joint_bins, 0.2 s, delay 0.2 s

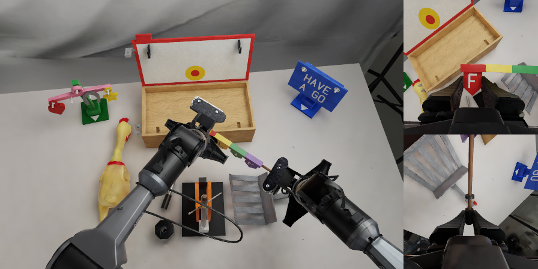R joints 28 83 -56 -20 62 -14, 271 -229 160, 26 -22 -94, 71 -61 34, 14. L joints -37 118 -104 6 54 -2, 421 2 180, 43 -20 -88, -61 -78 -12, 35. Camera 94 30 899, 43 -4 -90, -9 -100 0

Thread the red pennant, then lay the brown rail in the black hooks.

129 128 128 128 128 129 0 129 128 128 128 128 129 0
